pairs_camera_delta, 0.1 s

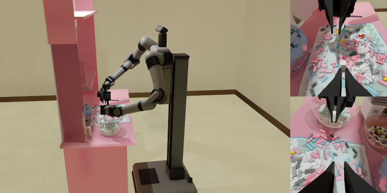R -313 46 2000, 13 74 -66, -96 -6 -26, 13. L -276 88 1895, -19 -5 98, 98 -2 19, 5. Base. Camera 850, 0 -94 -34

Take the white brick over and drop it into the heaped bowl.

R: position x=-8 y=+4 z=+9 rotation rx=+7.8 ry=-1.6 rz=+2.5 grip=-1 | L: position x=+2 y=+6 z=-15 rotation rx=-3.4 ry=-0.8 rz=-1.1 grip=-5 | base forward=+0 left=+0 turn_left=+0.0
